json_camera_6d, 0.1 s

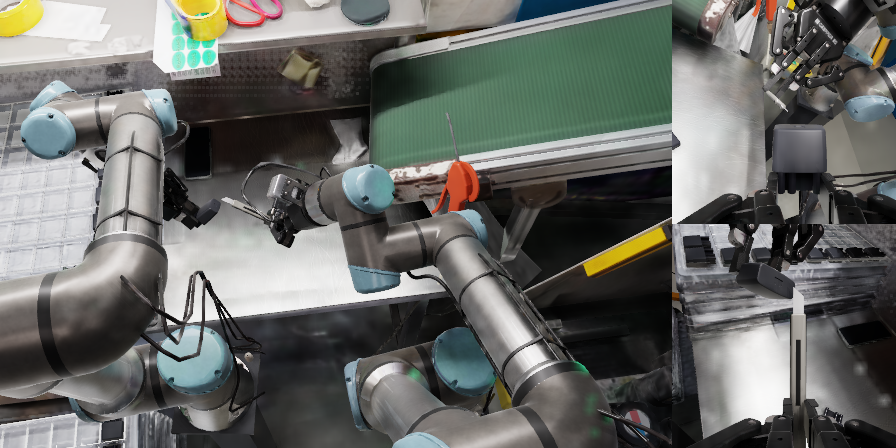R -121 -10 1135, -57 14 81, 25 -91 33, 13. L -268 -13 1100, 68 63 36, 2 48 -88, 36. Camera 1190, 0 -52 -85
{"right": {"position": [-0.121, -0.010, 1.135], "rotation": [-0.786, -0.388, -0.482, 0.245, -0.911, 0.332], "gripper": 0.013}, "left": {"position": [-0.268, -0.013, 1.100], "rotation": [0.729, -0.607, -0.317, 0.019, 0.480, -0.877], "gripper": 0.036}}

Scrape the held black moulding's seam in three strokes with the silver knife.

{"right": {"position": [-0.124, -0.020, 1.153], "rotation": [-0.792, -0.358, -0.494, 0.219, -0.922, 0.319], "gripper": 0.000}, "left": {"position": [-0.268, -0.013, 1.100], "rotation": [0.675, -0.738, 0.020, 0.279, 0.230, -0.932], "gripper": 0.000}}
